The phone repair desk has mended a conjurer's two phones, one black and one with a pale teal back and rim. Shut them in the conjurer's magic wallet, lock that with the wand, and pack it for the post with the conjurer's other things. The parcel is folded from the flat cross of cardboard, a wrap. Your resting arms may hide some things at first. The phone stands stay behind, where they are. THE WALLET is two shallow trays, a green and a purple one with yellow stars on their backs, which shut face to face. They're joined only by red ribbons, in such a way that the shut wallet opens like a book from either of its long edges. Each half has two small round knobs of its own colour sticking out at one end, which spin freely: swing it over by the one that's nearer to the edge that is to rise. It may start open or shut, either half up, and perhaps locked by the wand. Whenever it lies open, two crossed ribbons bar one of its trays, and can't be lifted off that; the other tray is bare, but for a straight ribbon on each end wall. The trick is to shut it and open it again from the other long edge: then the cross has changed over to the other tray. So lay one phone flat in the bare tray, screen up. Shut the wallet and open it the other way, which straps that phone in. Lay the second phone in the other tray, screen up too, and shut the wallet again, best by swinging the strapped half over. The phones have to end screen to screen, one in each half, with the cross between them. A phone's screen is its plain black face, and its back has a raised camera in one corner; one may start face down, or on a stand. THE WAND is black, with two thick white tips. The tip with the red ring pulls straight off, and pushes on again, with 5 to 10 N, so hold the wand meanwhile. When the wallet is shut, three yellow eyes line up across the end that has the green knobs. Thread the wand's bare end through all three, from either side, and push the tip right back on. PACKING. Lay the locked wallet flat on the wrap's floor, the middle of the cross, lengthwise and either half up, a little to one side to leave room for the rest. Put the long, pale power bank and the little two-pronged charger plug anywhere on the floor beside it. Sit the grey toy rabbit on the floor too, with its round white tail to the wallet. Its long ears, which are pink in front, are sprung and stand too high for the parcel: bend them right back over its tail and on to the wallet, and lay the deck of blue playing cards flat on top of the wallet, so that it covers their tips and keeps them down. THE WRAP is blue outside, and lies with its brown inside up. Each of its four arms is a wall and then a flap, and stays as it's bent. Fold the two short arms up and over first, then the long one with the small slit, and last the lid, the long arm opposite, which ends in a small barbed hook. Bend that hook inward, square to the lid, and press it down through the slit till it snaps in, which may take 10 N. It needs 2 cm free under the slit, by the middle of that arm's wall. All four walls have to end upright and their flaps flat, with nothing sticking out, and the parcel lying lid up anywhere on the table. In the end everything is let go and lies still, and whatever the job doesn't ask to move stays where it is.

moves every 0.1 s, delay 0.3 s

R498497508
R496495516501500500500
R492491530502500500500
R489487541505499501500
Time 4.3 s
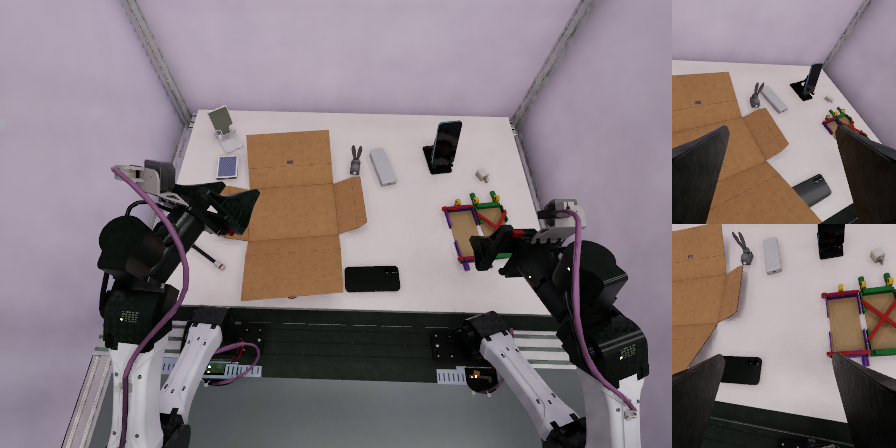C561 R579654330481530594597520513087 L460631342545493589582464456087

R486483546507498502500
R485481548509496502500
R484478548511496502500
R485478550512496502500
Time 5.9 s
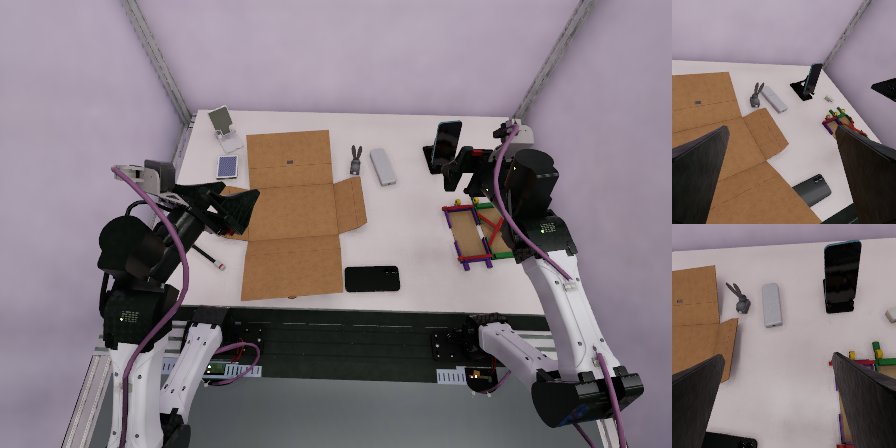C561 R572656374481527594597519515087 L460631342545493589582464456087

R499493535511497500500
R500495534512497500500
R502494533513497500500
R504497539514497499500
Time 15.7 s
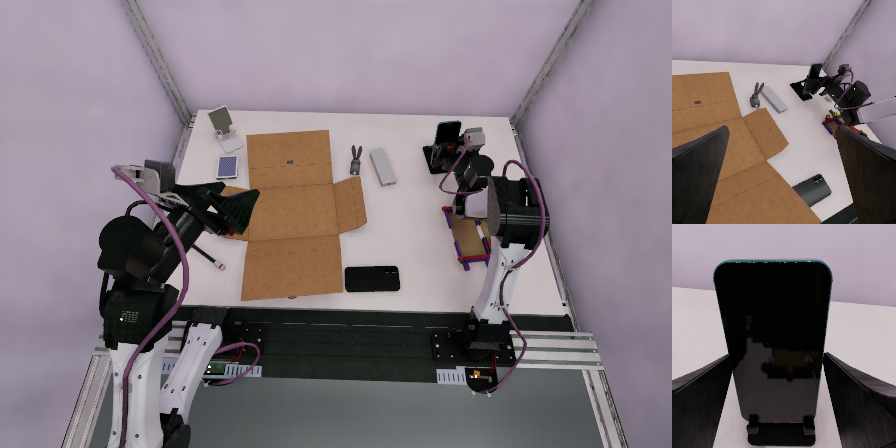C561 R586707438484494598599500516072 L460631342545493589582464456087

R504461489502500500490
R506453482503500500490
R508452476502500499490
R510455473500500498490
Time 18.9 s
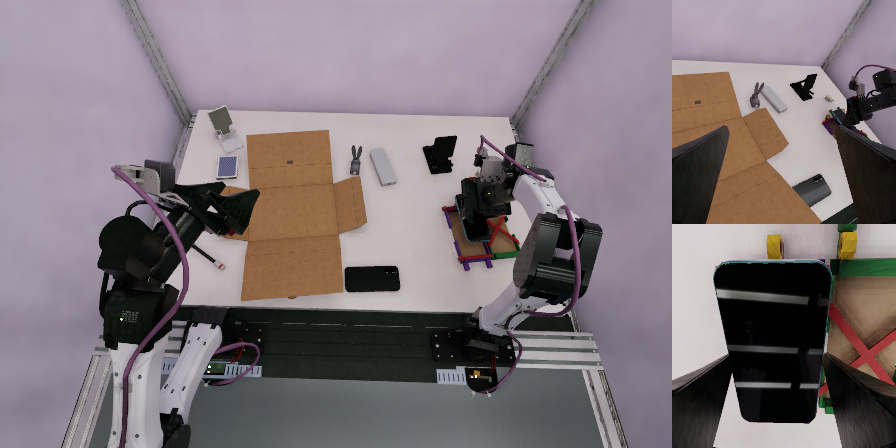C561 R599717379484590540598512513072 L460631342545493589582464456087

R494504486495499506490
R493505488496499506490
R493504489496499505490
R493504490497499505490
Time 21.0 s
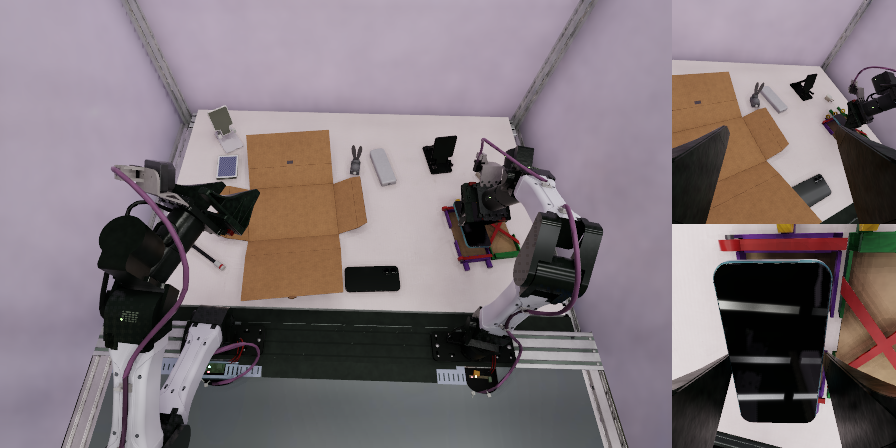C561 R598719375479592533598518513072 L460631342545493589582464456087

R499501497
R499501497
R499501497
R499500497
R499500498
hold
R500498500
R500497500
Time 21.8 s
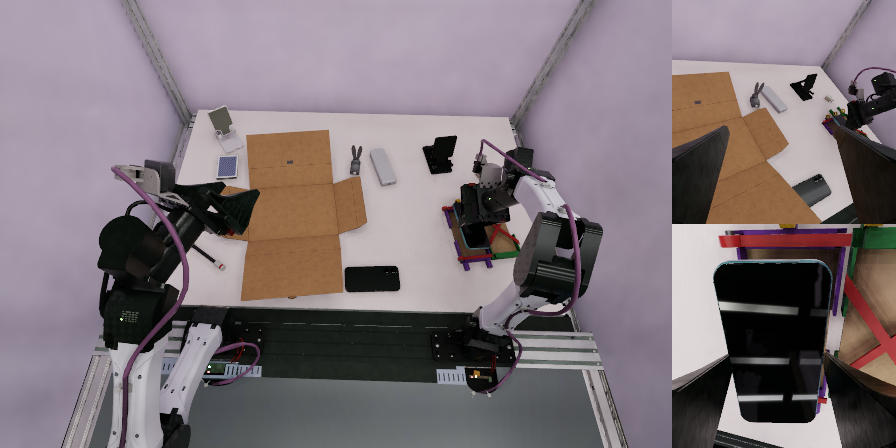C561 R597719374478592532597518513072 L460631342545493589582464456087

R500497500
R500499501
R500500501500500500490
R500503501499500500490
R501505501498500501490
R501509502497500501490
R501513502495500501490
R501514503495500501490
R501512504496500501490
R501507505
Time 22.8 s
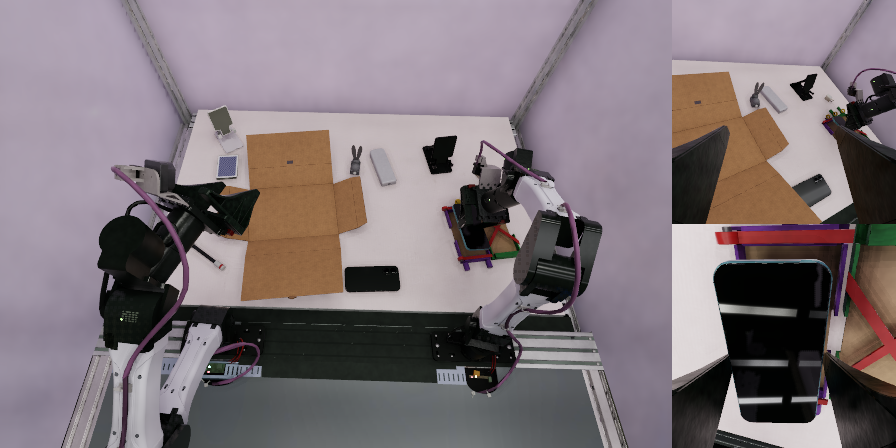C561 R597721374478592531597519513072 L460631342545493589582463456087

R501505506498500500490
R501505507
R502506507498500500490
R502505508
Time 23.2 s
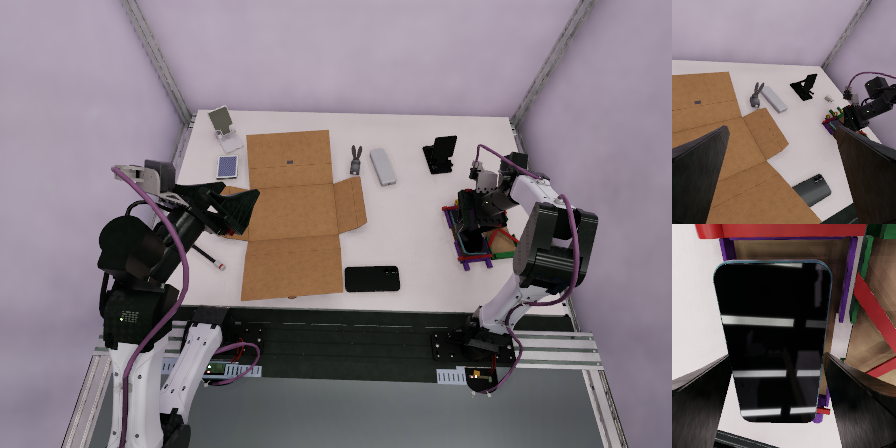C561 R597726373476594525597522512072 L460631342545493589582463456087

R502503509499500500490
R502501509
R502501508
R502501507
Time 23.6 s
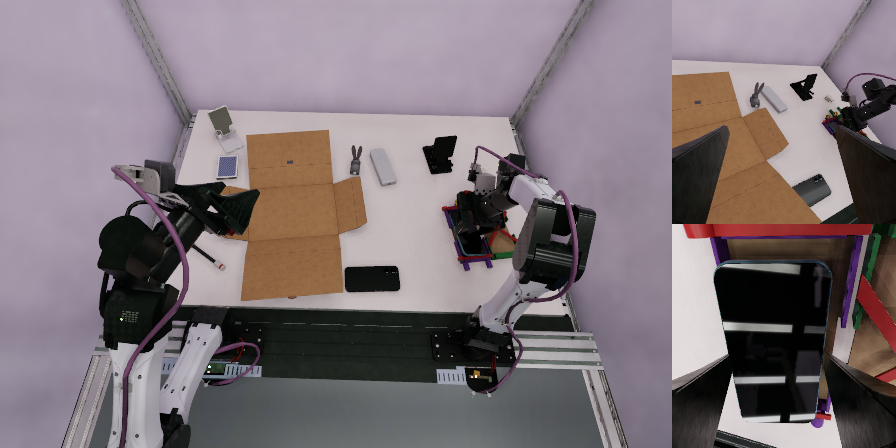C561 R597728372475594522597523511073 L460631342545493589582463456087

R502501507
R502501507
R502501507
R502501507
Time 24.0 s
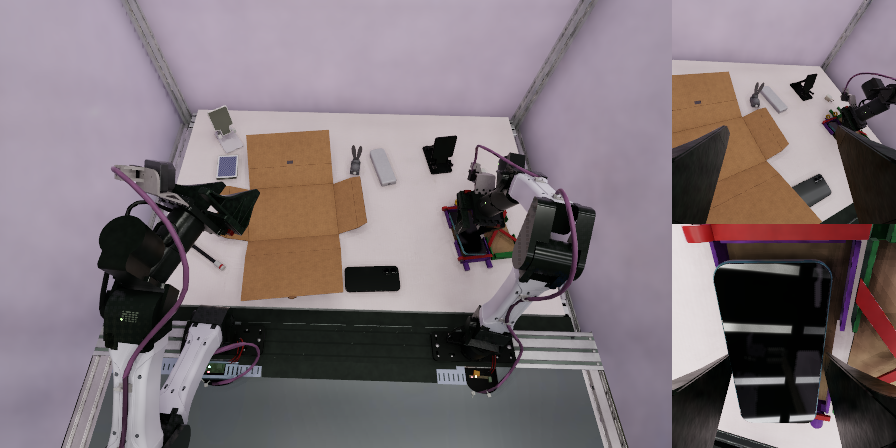C561 R597728373475594522597523511073 L460631342545493589582463456087

R502501507
R502501506
R501500504
hold
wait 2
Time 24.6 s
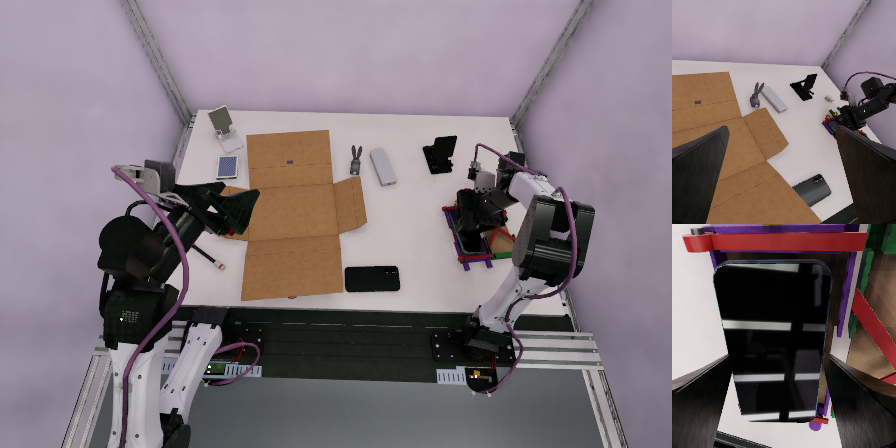C561 R597728374475594522597523511073 L460631342545493589582463456087

R501500501
hold
R502500501
R502500502
R501500503
R500500504
R502500503
R504500503501501499490
R507500502501502499490
R508500502501503499490
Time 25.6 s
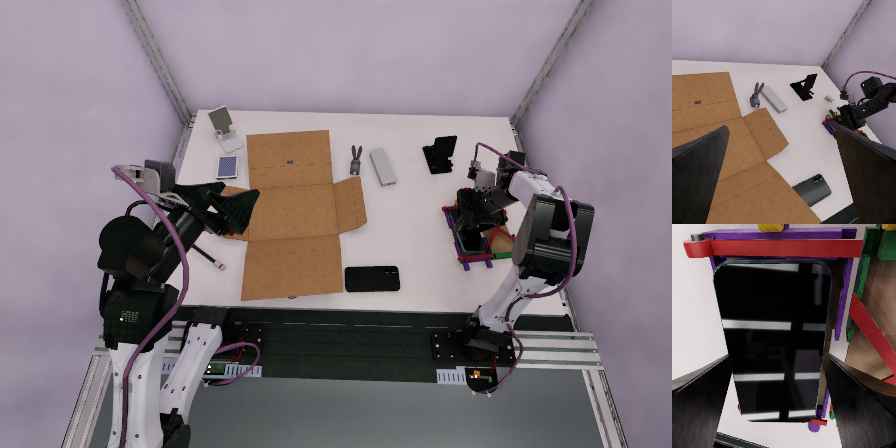C561 R597728375475594522597523511073 L460631342545493589582463456087

R510500502501503499490
R512500502501504499490
R511500502501503498490
R510500501501503498490
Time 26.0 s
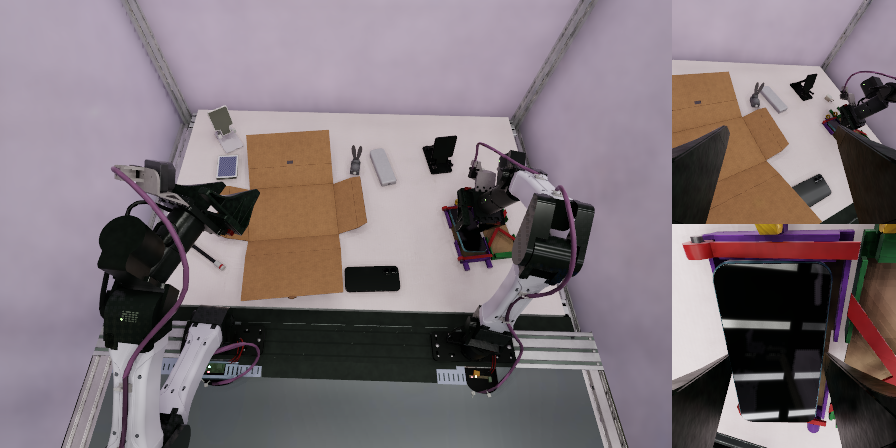C561 R598728375475594522597524511073 L460631342545493589582463456087

R506501501501501496490
R504502501502501494490
R503503501504500491490
R502504500505499488490
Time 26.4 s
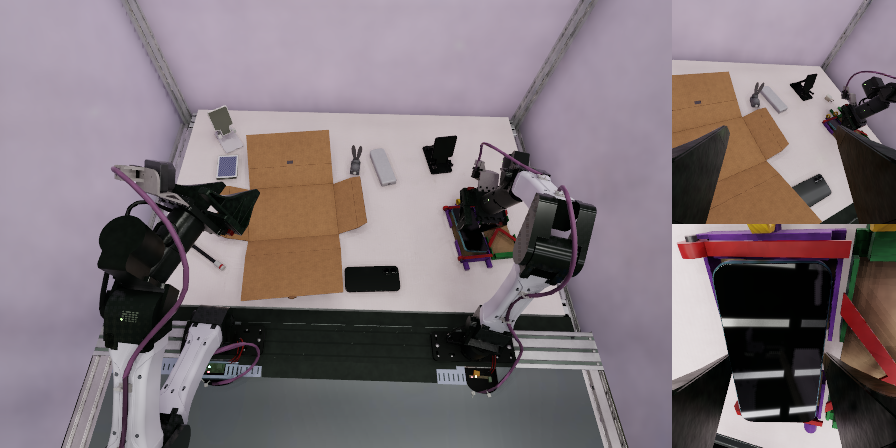C561 R599728375474594523597525509073 L460631342545493589582463456087

R501505498506499486490
R501505498507499485490
R500505497507499485490
R500505497507499486490
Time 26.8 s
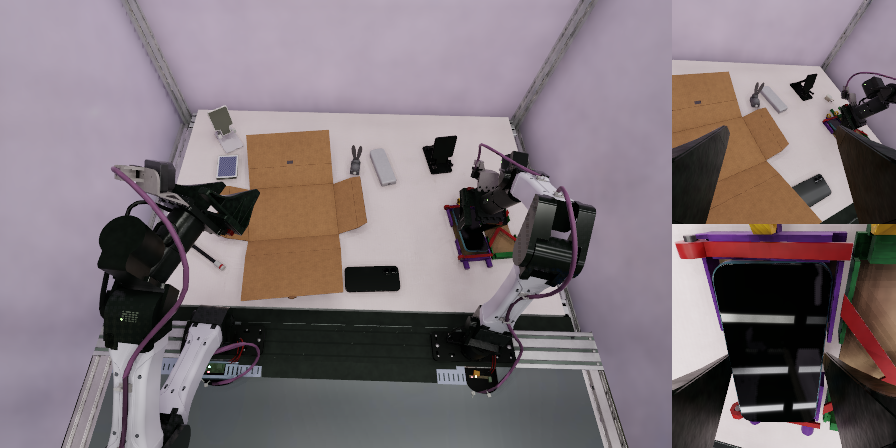C561 R600729376479594525598519510073 L460631342545493589582463456087

R500504497506500489490
R500503497505500491490
R500502497503501494490
R501501497502501496490
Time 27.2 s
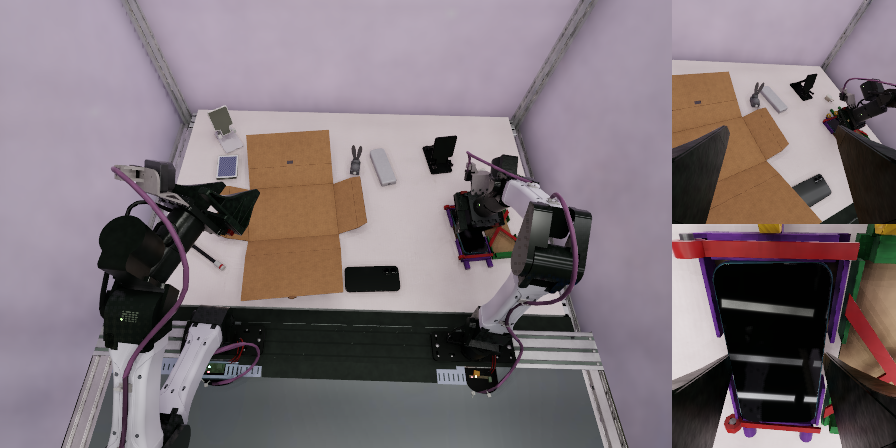C561 R599730376489595530599507514073 L460631342545493589582463456087

R501500497502501497490
R500500497502501497490
R500500497502501497490
R500500497502501497490
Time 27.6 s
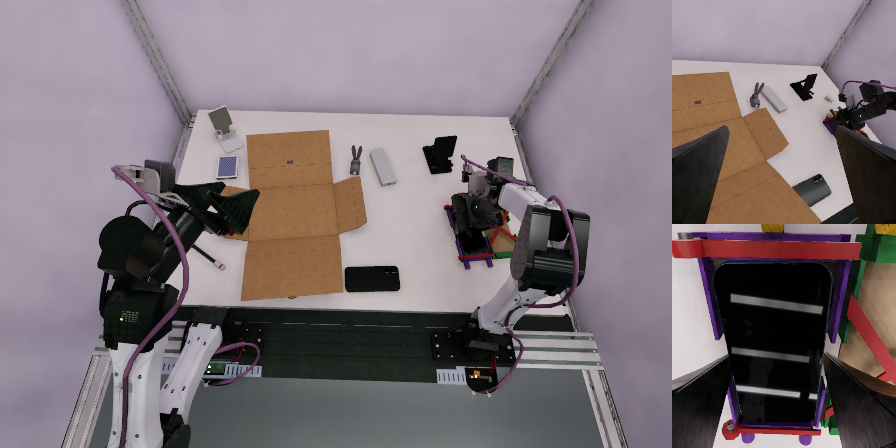C561 R599731376493594532599502514073 L460631342545493589582463456087

R500500497502501497490
R500500497502501497490
R501500498
R501500497
R501500497
R500500497
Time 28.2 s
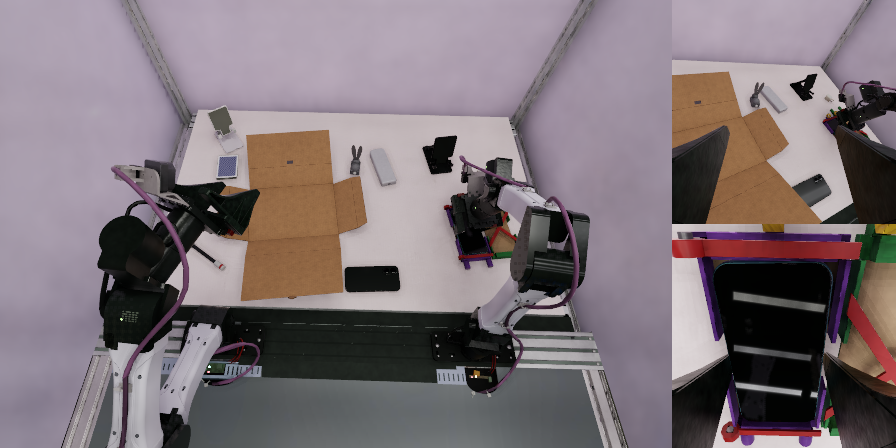C561 R599731376494594533599501514073 L460631342545493589582463456087

R500500497
R500500497
R501500497
R501500497
R501499498
R501499497
R500499497
R500499498
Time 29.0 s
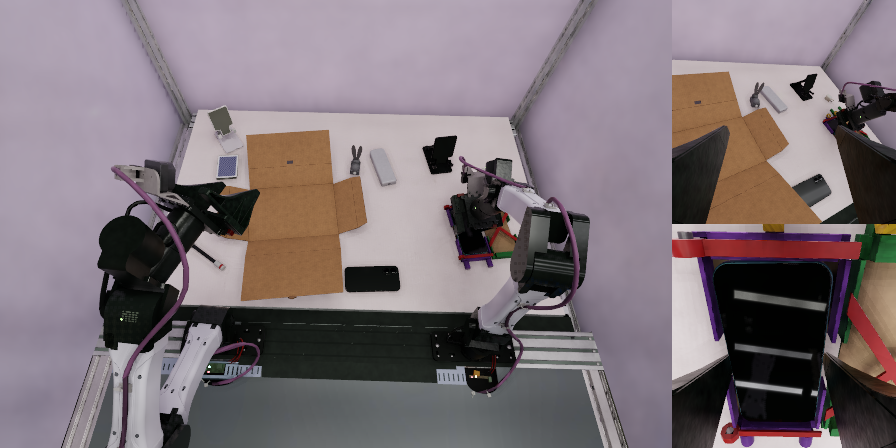C561 R599731376495594534599500514072 L460631342545493589582463456087

R501499498
R501499497
R501499498
R501499497
R501499497
R501499498500501499514
R500499498500501500512
R500499498500501500511
R500499497
R501499498
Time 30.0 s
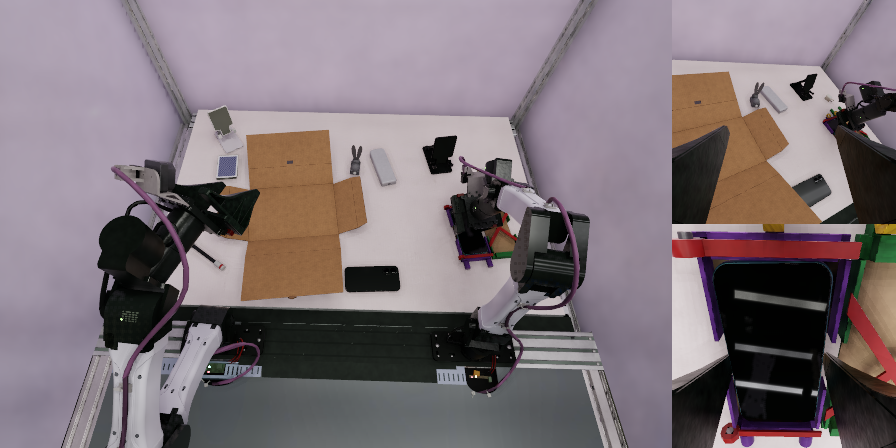C561 R599731376495594534599500515078 L460631342545493589582463456087

R501499497
R500499497
R500496497
R500493497
R500485498
R501476497
R504464502
R507454509501502499500
R514456521
R518464525
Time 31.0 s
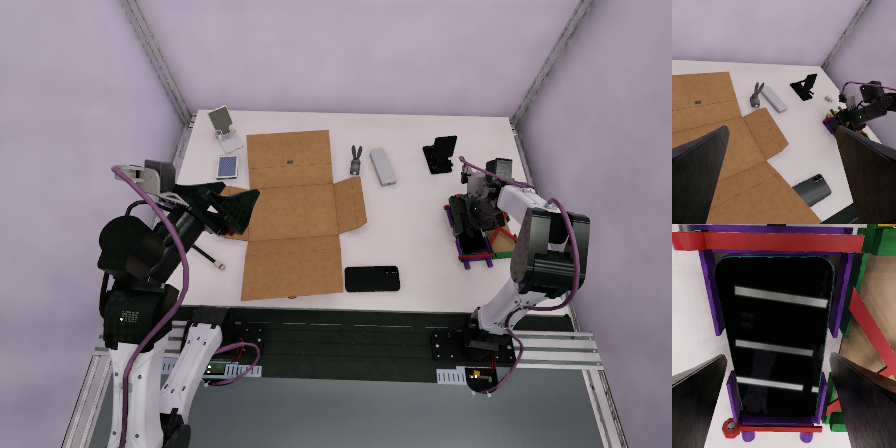C561 R599730375495594533599500515084 L460631342545493589582463456087

R520476523497502500500
R524492523494502500494
R525500522493501501494
R526500526494500501495
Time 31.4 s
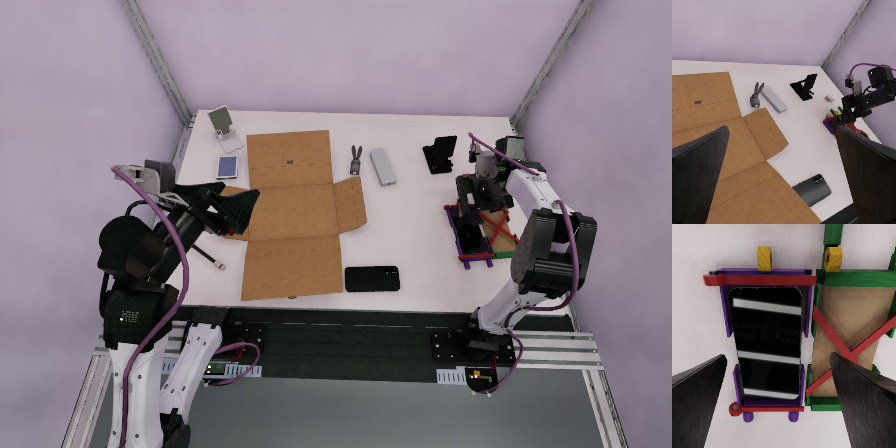C561 R602716384496592539599498513084 L460631342545493589582463456087

R521498520496500501500
R522499521497499501500
R523501520496499501500
R526502524497499501500
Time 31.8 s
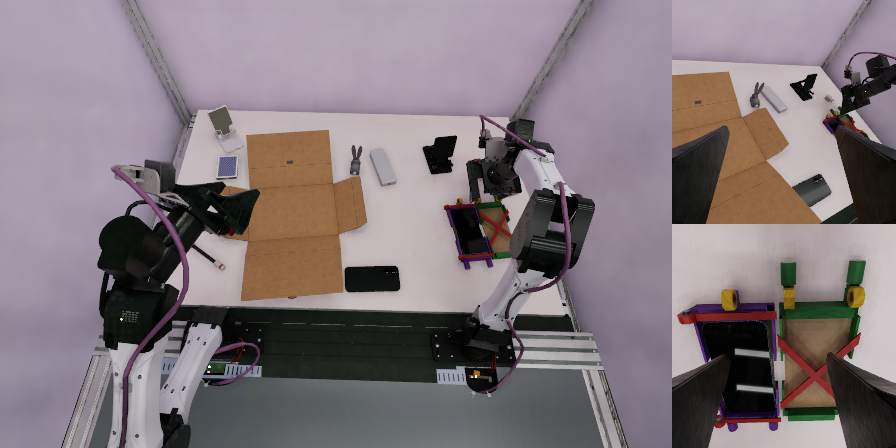C561 R610715394498593536599498511078 L460631342545493589582463456087

R524504520497500501500
R520507512496499502500
R515507508496499502500
R513507507497499502500
